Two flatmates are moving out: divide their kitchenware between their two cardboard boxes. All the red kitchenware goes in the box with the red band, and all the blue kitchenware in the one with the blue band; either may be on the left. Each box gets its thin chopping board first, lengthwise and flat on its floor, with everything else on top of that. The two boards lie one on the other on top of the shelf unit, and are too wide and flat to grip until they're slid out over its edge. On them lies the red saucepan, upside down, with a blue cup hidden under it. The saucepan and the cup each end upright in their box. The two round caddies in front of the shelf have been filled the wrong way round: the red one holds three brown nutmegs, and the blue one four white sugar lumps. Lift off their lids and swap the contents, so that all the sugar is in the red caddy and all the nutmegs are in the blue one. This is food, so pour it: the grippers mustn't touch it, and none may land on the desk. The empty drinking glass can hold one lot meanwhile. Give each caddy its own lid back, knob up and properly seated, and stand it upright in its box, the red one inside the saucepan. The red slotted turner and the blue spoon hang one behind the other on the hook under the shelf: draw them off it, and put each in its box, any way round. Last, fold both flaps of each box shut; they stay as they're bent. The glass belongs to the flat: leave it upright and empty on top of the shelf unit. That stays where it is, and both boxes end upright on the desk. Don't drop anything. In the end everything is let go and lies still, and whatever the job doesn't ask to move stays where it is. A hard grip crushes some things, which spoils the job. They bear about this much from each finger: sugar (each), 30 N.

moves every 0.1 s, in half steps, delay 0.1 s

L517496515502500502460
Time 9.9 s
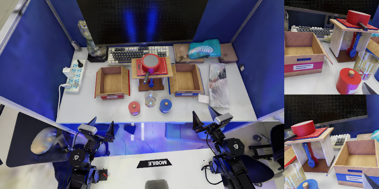C563 R568660309467496594592523533089 L455664299529504596594483472090

L534494530502500502460
L559480556510496505466
L578466575516494507486
L587448585522492505495
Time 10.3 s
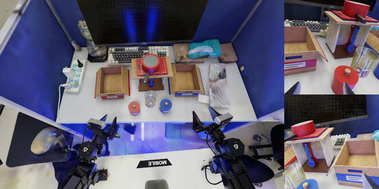C563 R568660309467496594592523533089 L467668308531511594595487470043

L589436589526492502500
L589448587520494503500
L591458586516496505500
L593466584514496507500
